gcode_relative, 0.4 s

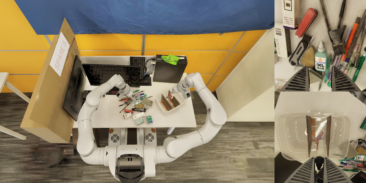R 545 -365 248, 27 15 -95, -49 87 0, 19. L 571 -31 85, -2 -40 -92, 87 45 -22, 54. Camera -130 -25 1473, 49 -2 -87, -3 -100 1

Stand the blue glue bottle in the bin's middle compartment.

T1 G91 G1 X0.3 Y-1.9 Z-12.4 A-0.5 B-0.2 C-0.4 S15.0
T2 G91 G1 X-1.1 Y-2.2 Z-4.0 A1.0 B-2.0 C0.0 S54.3
